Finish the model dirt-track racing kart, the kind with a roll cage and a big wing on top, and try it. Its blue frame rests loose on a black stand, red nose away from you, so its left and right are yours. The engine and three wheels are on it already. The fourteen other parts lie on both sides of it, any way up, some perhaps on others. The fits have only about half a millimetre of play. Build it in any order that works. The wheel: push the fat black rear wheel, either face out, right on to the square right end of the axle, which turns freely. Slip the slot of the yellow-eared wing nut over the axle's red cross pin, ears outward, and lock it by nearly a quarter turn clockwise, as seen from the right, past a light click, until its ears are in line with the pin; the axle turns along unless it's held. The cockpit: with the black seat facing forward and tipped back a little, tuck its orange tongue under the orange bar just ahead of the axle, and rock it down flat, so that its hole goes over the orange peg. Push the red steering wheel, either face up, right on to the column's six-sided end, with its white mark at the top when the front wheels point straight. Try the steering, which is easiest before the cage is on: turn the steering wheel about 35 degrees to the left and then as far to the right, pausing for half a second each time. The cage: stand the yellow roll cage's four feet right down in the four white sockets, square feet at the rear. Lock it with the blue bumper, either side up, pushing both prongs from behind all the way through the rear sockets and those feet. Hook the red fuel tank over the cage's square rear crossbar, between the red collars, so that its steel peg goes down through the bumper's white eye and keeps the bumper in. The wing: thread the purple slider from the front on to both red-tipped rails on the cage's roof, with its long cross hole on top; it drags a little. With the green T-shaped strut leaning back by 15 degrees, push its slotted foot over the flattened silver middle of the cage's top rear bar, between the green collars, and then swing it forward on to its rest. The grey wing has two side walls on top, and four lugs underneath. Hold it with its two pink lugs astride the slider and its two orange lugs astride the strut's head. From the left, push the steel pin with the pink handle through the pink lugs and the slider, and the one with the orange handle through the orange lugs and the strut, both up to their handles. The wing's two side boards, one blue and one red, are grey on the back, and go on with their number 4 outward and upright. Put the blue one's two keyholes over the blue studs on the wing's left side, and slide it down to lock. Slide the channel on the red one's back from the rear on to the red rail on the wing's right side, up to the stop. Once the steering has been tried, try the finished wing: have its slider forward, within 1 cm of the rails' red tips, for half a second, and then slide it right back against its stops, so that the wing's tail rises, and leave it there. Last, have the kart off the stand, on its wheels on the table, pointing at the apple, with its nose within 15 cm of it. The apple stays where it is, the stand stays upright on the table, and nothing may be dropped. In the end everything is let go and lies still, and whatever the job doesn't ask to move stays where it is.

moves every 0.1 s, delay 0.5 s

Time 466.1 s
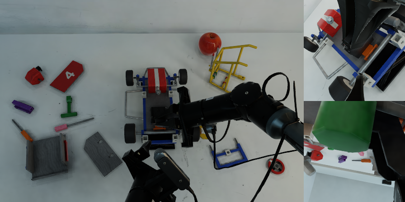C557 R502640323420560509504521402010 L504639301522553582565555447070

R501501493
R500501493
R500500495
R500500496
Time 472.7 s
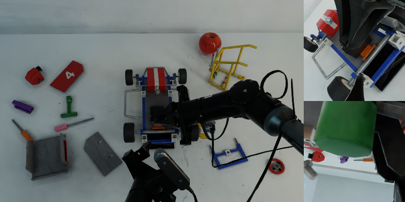C557 R502640324420559508502517401010 L504639301522553582565555447070

R501501498494499499491
R501501498494499500491
R501501498492499500491
R501501498491499499491
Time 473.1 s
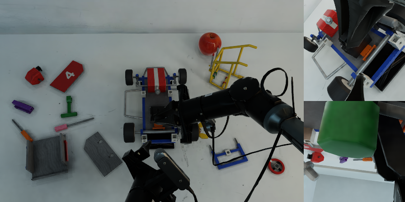C557 R502640324420559506503514401010 L504639301522553582565555447070

R501502498490499499492
R501502497490499499491
R501504496492499499492
R501505495494499499491
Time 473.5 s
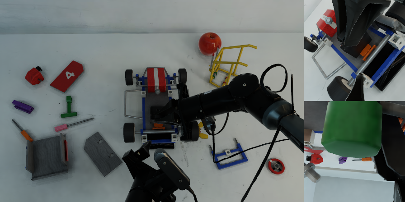C557 R502639325420560504503510401010 L504639301522553582565555447070

R501506495495499499491
R501507495496499499491
R501507495496499499491
R501507495496499499491
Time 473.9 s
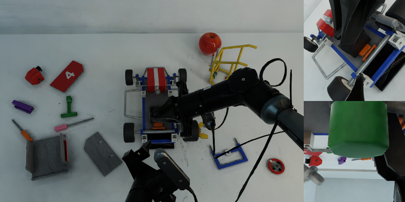C557 R502639326420560500503503400010 L504639301522553582565555447070

R501507495496499499491
R501507495496499499491
R501506495496499499491
R501506495496499499491
R501506495496499499491
R501506495497499499491
R500505496
R500505496
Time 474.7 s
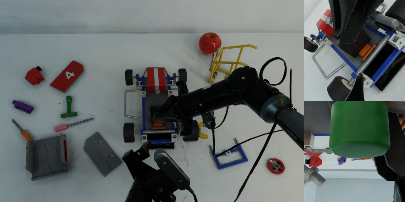C557 R502639326420560500503503400010 L504639301522553582565555447070

R501505497
R501505495502500499491
R502505493507500499491
R502504491510500499491
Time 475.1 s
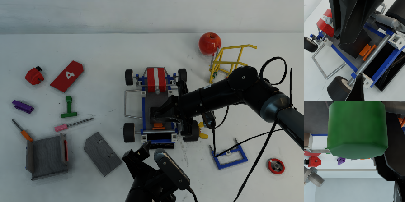C557 R502638326420559499503502400010 L504639301522553582565555447070

R502503492513501499491
R501503491512501499491
R501501492512501500491
R501499495508500500491
R501498497505500500491
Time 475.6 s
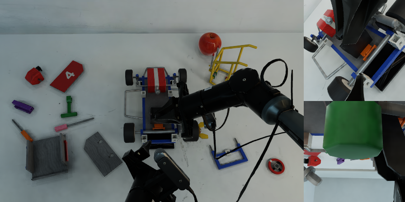C557 R502639325420560501503506400010 L504639301522553582565555447070

R501498498503500500491
R501498498
R501498499
R501498499
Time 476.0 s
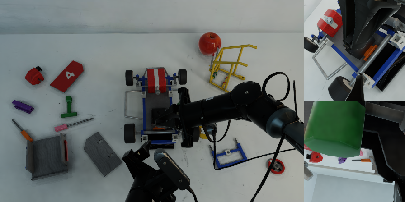C557 R502640322420559508503517402010 L504639301522553582565555447070

R501498499
R501498499
R501498499
R501498499
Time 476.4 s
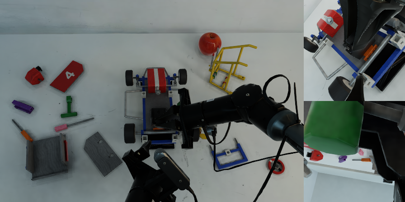C557 R502640322420559509503519402010 L504639301522553582565555447070

R500498502500500500491
R500499505499500500491
R500499506
R499497505
R499495504
R499495504
R499495504
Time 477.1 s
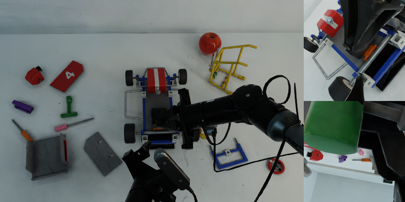C557 R502640322420559509503519402010 L504639301522553582565555447070

R500495504
R500495504
R500496504
R499495504
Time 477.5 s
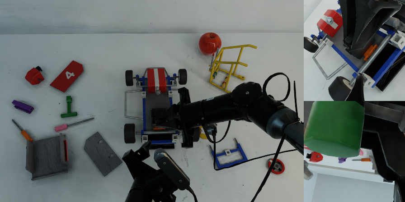C557 R502640322420559508502516401010 L504639301522553582565555447070

R499496504
R500496504
R500496504
R500496503
R499497504
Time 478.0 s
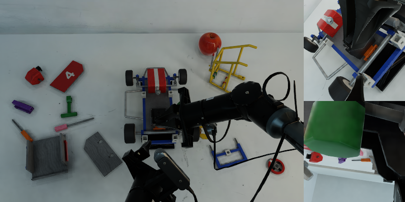C557 R502640322420559507503516401010 L504639301522553582565555447070

R499497506503500501491
R499497505
R499497504
R499498503
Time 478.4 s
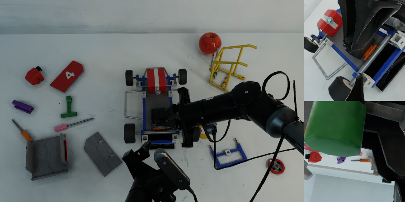C557 R502640322420560507504517401010 L504639301522553582565555447070

R499499503
R499499503
R499499503
R499499501
R499499500
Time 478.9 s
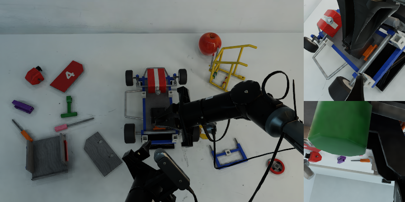C557 R502640323420560507504517402010 L504639301522553582565555447070

R500499498
R500499497
R501499496
R501499496
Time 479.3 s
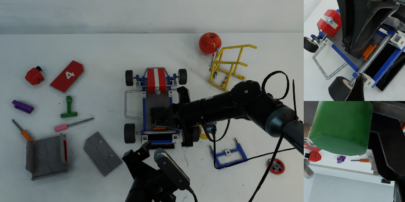C557 R502640323420560507505518402010 L504639301522553582565555447070

R501498497
R500498498
R500498498
R500498498
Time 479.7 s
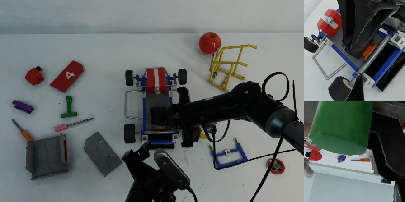C557 R502640322420559508504519402010 L504639301522553582565555447070

R500498498
R500498498
R500498499
hold
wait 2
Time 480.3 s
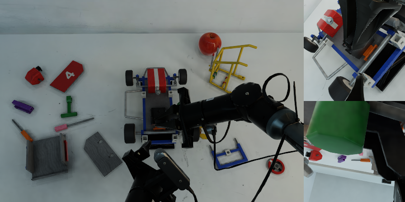C557 R502640322420559508504519402010 L504639301522553582565555447070

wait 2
R499498502
R499497505
R499496507
R499495506
R499494505
R499496503
R500498503
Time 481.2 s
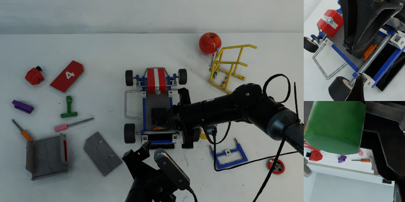C557 R503640322420559509503519402010 L504639301522553582565555447070

R500499502
R500499503
R500499502
R500499503
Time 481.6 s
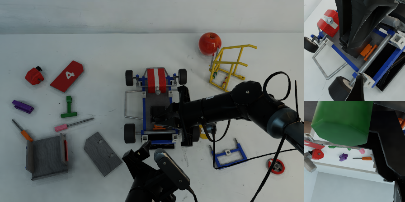C557 R502639323420559509503519402010 L504639301522553582565555447070

R499499502
hold
hold
hold
hold
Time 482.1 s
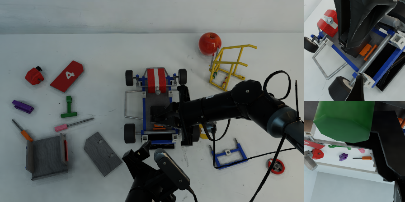C557 R502639323420559509503519402010 L504639301522553582565555447070

hold
hold
R501502499
R502504498499501500492
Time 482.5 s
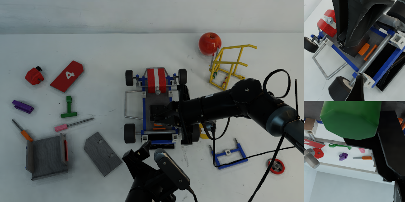C557 R502639323420559508504519402010 L504639301522553582565555447070

R502505498
R502507498
R501507499
R501508500
R501506501
R500504501
R501503500
R501503499
R501504497
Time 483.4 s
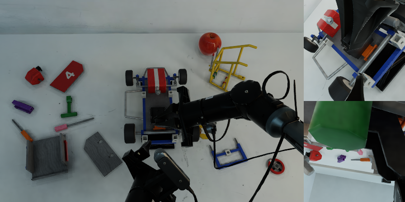C557 R502640322420560507505518402010 L504639301522553582565555447070

R501504495
R501503495
R502503496
R502503497
